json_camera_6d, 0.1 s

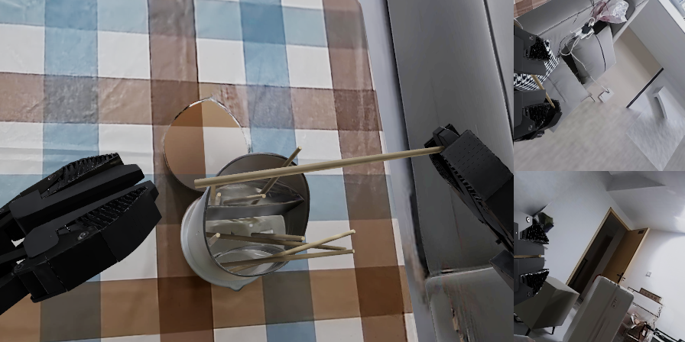R 146 -18 434, -64 -74 -20, -7 -21 98, 3. L -84 12 386, 82 -49 28, 50 39 -77, 18. Camera 709, 30 -27 -92
{"right": {"position": [0.146, -0.018, 0.434], "rotation": [0.768, -0.634, -0.084, -0.067, -0.210, 0.975], "gripper": 0.003}, "left": {"position": [-0.084, 0.012, 0.386], "rotation": [-0.267, -0.779, -0.568, 0.499, 0.392, -0.773], "gripper": 0.018}}

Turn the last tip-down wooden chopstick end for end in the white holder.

{"right": {"position": [0.153, -0.021, 0.426], "rotation": [0.706, -0.667, -0.238, 0.039, -0.299, 0.954], "gripper": 0.000}, "left": {"position": [-0.085, 0.018, 0.390], "rotation": [-0.143, -0.754, -0.641, 0.579, 0.461, -0.672], "gripper": 0.019}}
